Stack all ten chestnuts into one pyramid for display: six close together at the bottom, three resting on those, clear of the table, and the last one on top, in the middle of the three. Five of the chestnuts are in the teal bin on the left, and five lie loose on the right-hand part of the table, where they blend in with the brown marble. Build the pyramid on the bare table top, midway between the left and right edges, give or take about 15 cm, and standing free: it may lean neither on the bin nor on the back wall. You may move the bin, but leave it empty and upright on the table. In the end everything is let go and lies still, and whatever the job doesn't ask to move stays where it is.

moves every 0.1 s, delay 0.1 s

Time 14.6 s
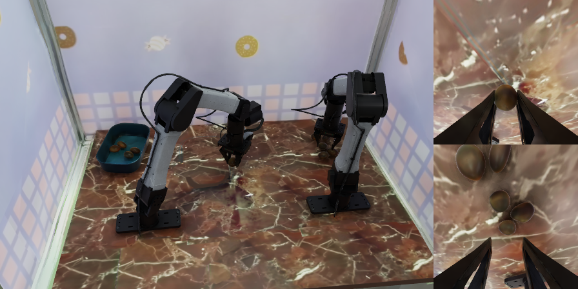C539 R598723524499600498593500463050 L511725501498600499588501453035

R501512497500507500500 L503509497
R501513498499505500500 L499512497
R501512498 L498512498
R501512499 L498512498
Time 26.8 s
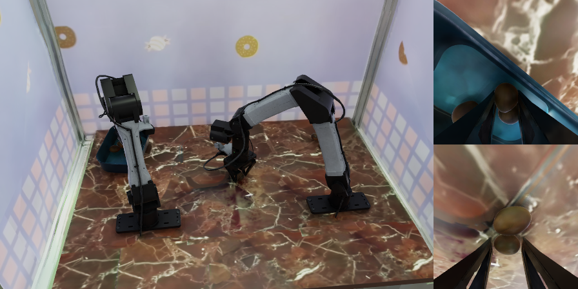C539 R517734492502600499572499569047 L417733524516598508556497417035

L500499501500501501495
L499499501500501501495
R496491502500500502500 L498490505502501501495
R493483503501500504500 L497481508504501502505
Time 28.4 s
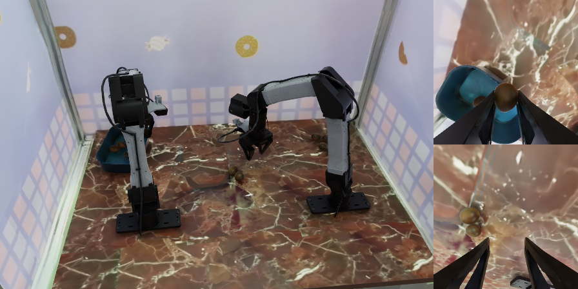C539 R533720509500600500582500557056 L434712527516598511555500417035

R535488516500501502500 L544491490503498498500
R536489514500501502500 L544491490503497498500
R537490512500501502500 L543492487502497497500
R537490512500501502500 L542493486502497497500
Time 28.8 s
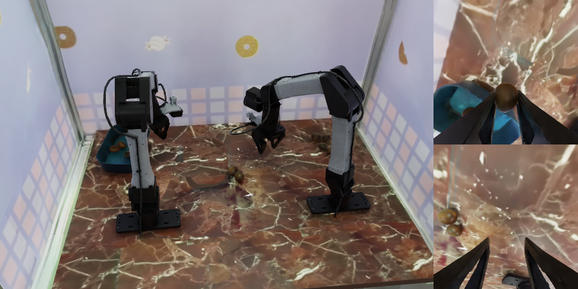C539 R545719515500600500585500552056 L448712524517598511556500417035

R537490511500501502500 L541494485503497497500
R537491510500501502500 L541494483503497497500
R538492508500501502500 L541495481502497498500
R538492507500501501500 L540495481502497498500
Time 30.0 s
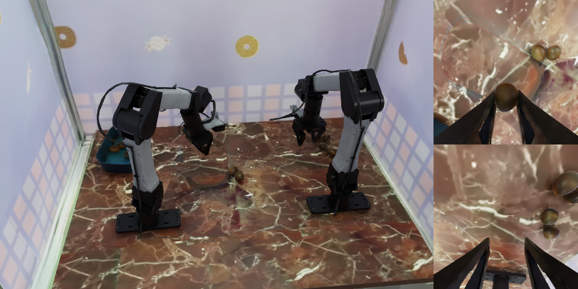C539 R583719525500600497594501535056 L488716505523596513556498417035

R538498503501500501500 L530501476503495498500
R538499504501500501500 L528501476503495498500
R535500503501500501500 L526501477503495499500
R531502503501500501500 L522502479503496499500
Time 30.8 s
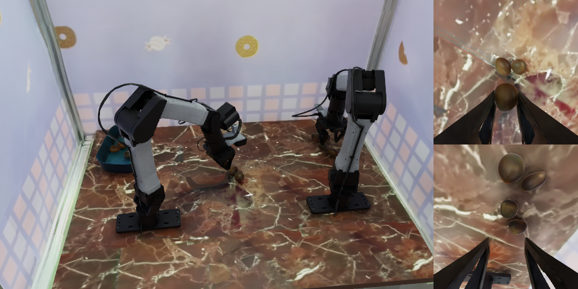C539 R603721528500600498596501527056 L505721492526595516559497419035

R512505499 L505502493503498500500
R508505499 L504503495503499500500
R506506500 L502504496
R504505499 L501504497
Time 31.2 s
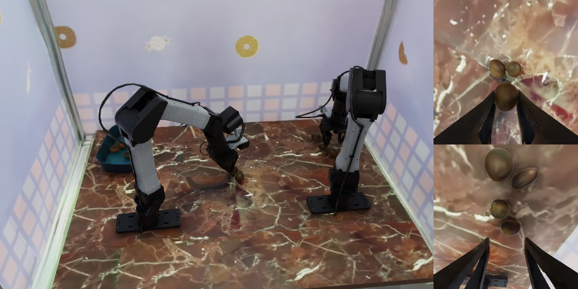C539 R606723528500600498597501526056 L507722491527595517560497420035

R503506499 L500506498
R502507499 L499508498
R502506499 L498508497
R501503498 L499505497
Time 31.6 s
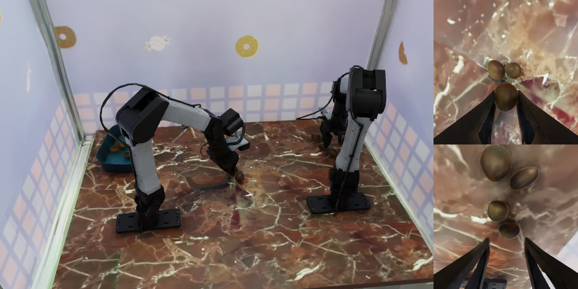C539 R606725528500600498596501526056 L507724490527595517560497420035

L499502498
hold
hold
hold
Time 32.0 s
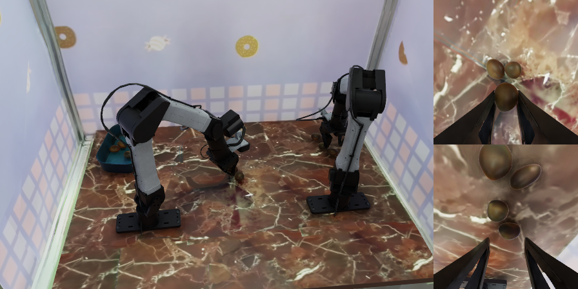C539 R606726528500600498596501526056 L507724490527595517560497420035

hold
hold
hold
hold
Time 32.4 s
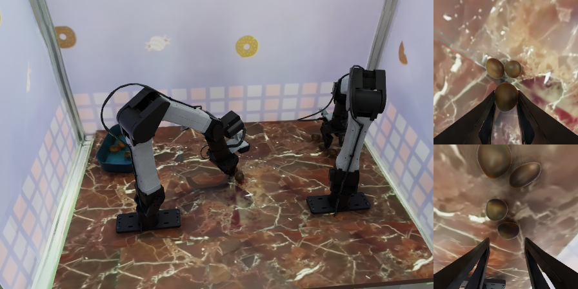C539 R607726528500600497596501527056 L507725490526595518560499420035

hold
hold
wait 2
R501504501 L503503500505500493500
R503508501 L505507500510500487500
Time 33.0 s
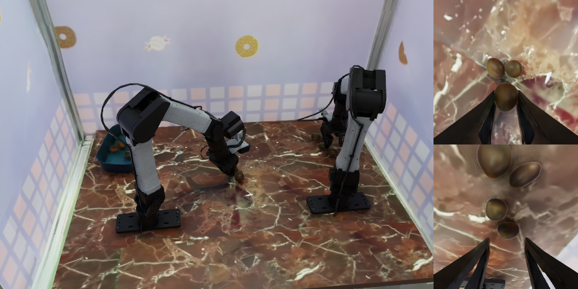C539 R607726528500600498596501527056 L508725491529593521560500420035

R502511500 L500511497507500491500
R500513498 L497512497502499497500
R499510498 L498508499
R499509498 L499507500
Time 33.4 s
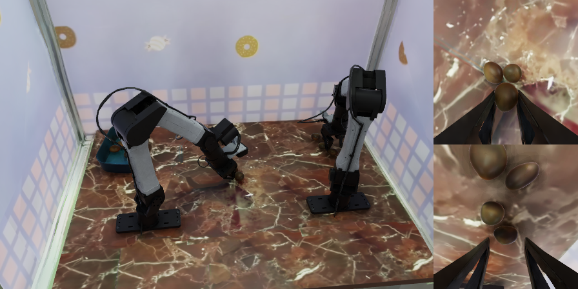C539 R608729528500600499596500527056 L508728490537589527560500420035

R499509499 L499509500
R499510498 L499511499
R499510498 L498513499
R499510499 L498514499
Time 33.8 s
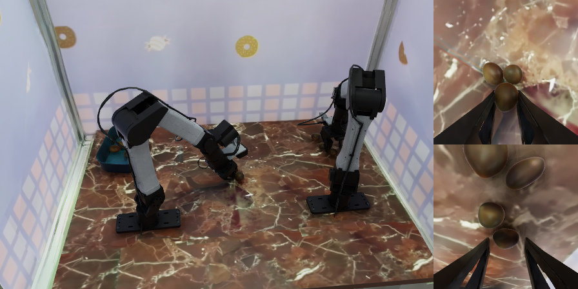C539 R608731528500600499596500527056 L508730490537589528560500420035

R499510498 L498514499
R499508498 L498511499
R499505498 L498508499
R499503499 L499505499
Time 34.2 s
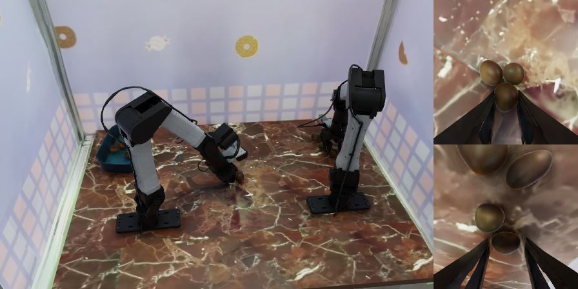C539 R608733528500600499596500527056 L508733490537589528560500420035

R499503499 L499505499
R499503499 L498505499
R499503499 L499505499
R499503499 L499504500
R499503499 L499504500
R499502499 L499504500
L499504500
L499504500
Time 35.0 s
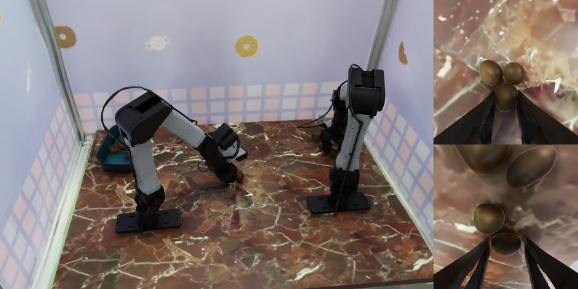C539 R608733528500600498596501527056 L508733490537589528560500420035

L499504500
L499503500
hold
hold
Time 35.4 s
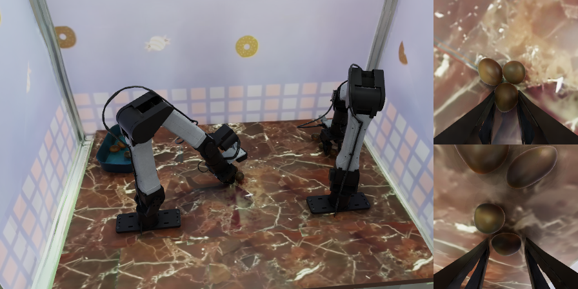C539 R608733528500600498596501527056 L508734490536589527560500420035

hold
R500501500500500500495 L500500500500500500514
R500500500500500500495 L500500500500500500511
R500500500500500500490 L500500500500500500505
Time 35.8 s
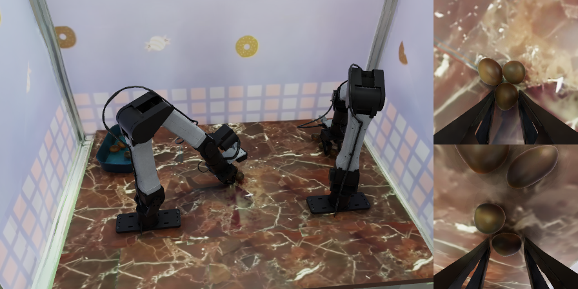C539 R608734528499600498596501527052 L508734490536589527560500420046

R500500500500500500490
R500500500500500500490
R500500500500500500490
R500500500500500500490
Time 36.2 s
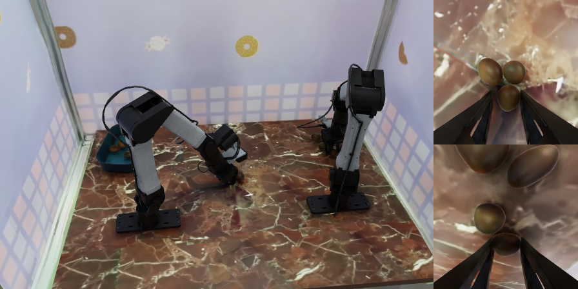C539 R608734528499600498596501527042 L508734490536589527560500420046

R500500500500500500495
R500500500500500500495
R501492504502500499495 L503492503501500499500
R501485509504500499505 L507483506502500497500
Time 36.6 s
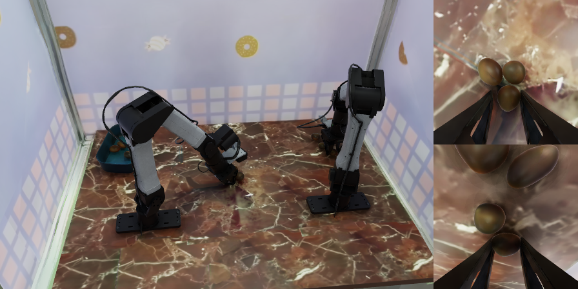C539 R608734528499600498596501527042 L508734490536589527560500420046

R501474509504500499500 L507472506502500497500
R501463510505500499500 L508461507503500496500
R492459518507500498500 L504457516503500496500
R483459525508500498500 L497461524502500497500
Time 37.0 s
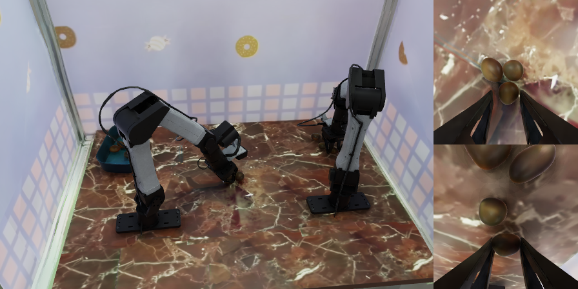C539 R608728528499600496596502527042 L507728490535590526560500420046

R472467526506501499500 L490469529500500499507
R467473524506502499500 L486473530500502499507
R464478522505503499500 L486476529500503499500
R462482518503504499500 L484480528500504499500
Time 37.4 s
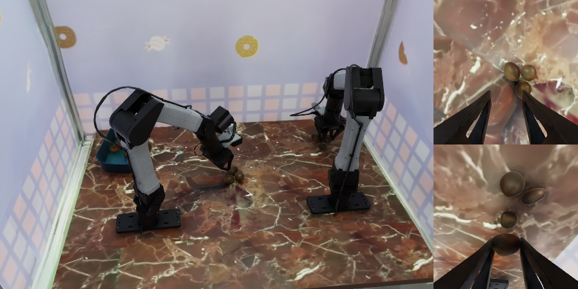C539 R597721534500600500595500531042 L500722499530592526564500423052

R461485515502505499500 L483483526499505500500
R461487513502505499500 L481486525498505501500
R461487511502505499500 L480487524498505500500
R461487509503505499500 L479487524499505500500
